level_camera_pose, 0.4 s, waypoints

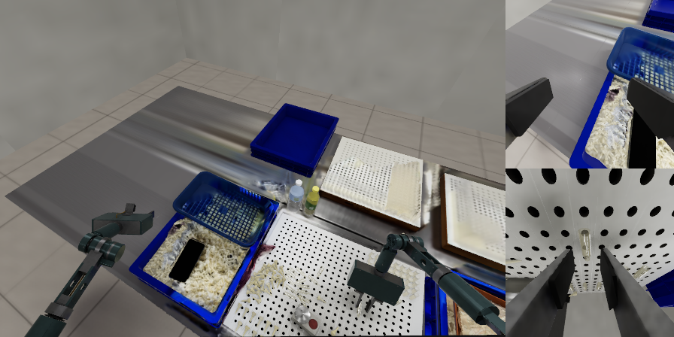R 390 942 238, -16 91 -39, 90 -3 -44, 27. L -410 753 488, -1 68 74, 100 3 -2, 80. Base. Camera 982, 0 72 69, 100 0 0
R597736310484591461590497456027 L398688372499568574600503498080 B500500500

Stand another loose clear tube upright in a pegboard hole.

R597740309481590461591500458027 L397688372
